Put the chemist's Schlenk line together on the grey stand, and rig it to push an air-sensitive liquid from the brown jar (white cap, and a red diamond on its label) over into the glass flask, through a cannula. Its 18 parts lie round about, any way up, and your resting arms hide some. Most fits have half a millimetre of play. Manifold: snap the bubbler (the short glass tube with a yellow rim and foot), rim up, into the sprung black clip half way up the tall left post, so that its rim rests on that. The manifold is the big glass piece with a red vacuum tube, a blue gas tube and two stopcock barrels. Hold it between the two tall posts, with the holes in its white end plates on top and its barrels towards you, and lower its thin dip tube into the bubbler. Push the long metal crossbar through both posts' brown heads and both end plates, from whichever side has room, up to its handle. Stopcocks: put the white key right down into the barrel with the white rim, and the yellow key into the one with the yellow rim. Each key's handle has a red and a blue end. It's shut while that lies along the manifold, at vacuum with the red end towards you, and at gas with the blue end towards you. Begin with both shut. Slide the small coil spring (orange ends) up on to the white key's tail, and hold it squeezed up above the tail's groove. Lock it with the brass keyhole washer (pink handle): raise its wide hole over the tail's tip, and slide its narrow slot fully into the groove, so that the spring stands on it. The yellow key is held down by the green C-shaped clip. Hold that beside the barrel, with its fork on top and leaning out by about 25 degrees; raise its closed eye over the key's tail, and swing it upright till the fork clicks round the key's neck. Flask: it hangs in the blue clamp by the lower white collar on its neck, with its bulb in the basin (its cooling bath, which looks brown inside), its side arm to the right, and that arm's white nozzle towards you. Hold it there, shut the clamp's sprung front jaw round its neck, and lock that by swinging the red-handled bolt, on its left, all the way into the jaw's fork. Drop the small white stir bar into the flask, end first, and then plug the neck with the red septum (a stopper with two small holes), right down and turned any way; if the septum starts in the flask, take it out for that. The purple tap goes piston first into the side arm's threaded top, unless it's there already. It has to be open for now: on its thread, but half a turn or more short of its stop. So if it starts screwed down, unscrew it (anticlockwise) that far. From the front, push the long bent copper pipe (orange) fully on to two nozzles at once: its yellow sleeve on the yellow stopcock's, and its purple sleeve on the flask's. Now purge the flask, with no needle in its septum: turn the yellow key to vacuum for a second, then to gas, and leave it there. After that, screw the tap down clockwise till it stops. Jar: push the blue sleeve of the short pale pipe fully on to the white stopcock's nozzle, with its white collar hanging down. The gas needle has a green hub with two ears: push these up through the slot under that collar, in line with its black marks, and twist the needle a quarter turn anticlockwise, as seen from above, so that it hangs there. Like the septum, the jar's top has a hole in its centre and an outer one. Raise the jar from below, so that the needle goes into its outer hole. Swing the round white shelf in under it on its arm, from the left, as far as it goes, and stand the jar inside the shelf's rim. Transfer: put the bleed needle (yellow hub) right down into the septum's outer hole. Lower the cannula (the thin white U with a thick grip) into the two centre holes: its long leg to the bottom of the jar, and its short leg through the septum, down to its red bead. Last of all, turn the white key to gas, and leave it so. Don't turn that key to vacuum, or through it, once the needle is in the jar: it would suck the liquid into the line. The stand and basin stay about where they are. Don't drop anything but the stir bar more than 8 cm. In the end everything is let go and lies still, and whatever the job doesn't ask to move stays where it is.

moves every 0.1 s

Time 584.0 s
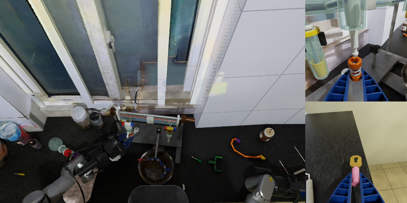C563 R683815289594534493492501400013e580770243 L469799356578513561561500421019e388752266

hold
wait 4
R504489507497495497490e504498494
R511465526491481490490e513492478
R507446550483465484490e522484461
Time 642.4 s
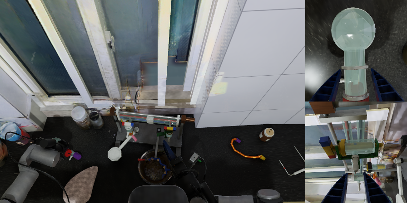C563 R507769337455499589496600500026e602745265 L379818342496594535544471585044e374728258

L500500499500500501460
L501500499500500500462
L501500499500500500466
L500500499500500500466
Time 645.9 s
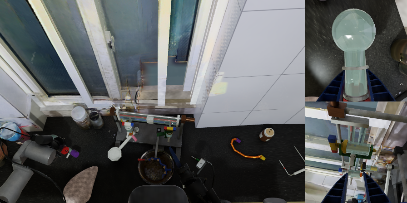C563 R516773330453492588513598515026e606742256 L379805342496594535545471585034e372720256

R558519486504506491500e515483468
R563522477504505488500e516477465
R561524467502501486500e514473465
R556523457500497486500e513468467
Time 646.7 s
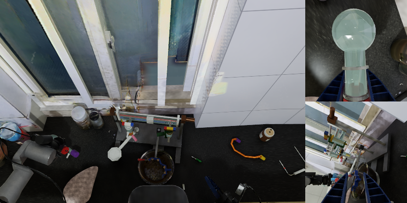C563 R556788298441508580542588522026e616719235 L379805342496594535545471585034e372720256

R521514450491488491500e502473492
R516510462493491494500e501481496
R511506477496495496500e501489498
R505503491498498498500e500495499
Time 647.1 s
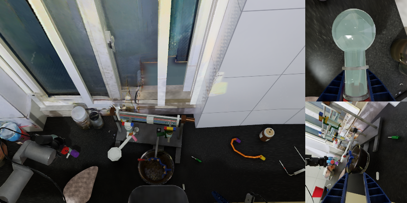C563 R562791285433519572546586520026e617712233 L379805342496594535545471585034e372720256

R501500498
hold
hold
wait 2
L512498501500500497490e501500502
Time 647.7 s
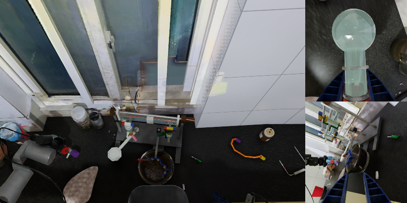C563 R562792285433520572547586520026e617712233 L380805342496594535544470585034e372720257

L545492505500501489490e502500507
L586482506499503480490e504500514
L617470500497506473490e506499519
L632458487494509470490e508497522
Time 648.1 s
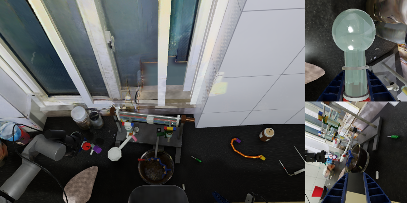C563 R562791285433520572547586520026e617712233 L417795344527591532537460584034e373719262

L630450471491510471490e509494523
L618447457488511474490e509493522
L596451450487512479490e509493520
L569461454489510485490e508493515
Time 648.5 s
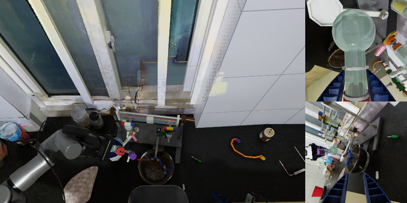C563 R562791285433520572547586520026e617712233 L462775328561578512534460585034e376716270

L539477469493506492490e505495509
L516492487497503497490e502499504
L505499496
L502501498
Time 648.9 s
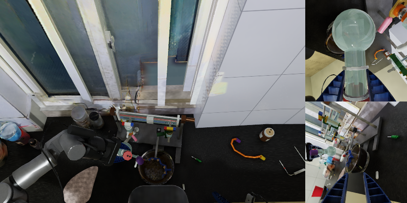C563 R562791285433520572547586520026e617712233 L468771323565576507536462585034e377715272

L501501498
L501501498
L501501498
L501501498
hold
L521502491492497494490e504509506
L563504474473490481490e515529517
L589503461459485473490e525543524
L571502465464489480490e523536518
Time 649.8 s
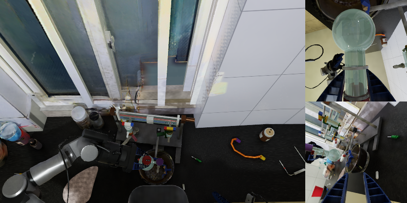C563 R562791285433520572547586520026e617712233 L494771313584554492514492599034e383726279

L530502484484496493490e511516508
L505501498
hold
hold
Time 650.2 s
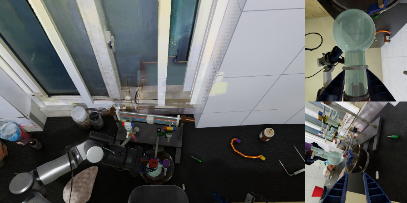C563 R562791285433520572547586520026e617712233 L499772311586550490512500599034e385730281

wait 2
L500505501
L500512501
L500515501
L500511499
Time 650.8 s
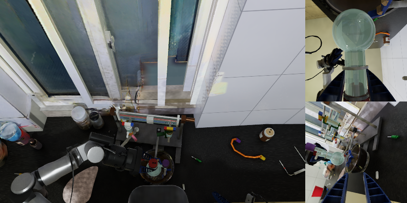C563 R562791285433520572547586520026e617712233 L499776312586550490512499599034e386732280

L501511499
L501514500499501500490
L500516500
L500511499
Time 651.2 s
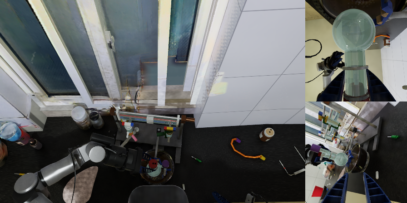C563 R562791285433520572547586520026e617712233 L499780312586550490512499599034e387734280

L500511498
L501514499500501501490
L500517498
L500511498
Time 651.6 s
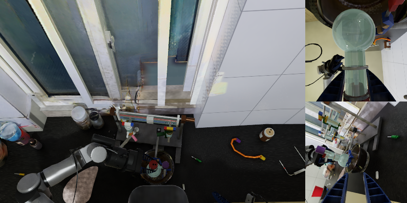C563 R562791285433520572547586520026e617712233 L499785312586550489513499599034e388737280

L500511499
L501512499
L501513498
L501512499
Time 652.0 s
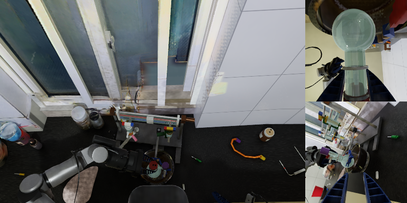C563 R562791285433520572547586520026e617712233 L499790313586550489513499599034e389739280

L500508499
L500507498
L501508499
L501509499
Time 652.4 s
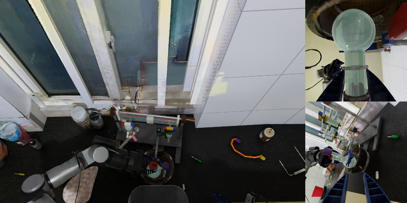C563 R562791285433520572547586520026e617712233 L499793313586550489513499599034e390741280

L501508499
L500507498
L500506498
L500506498
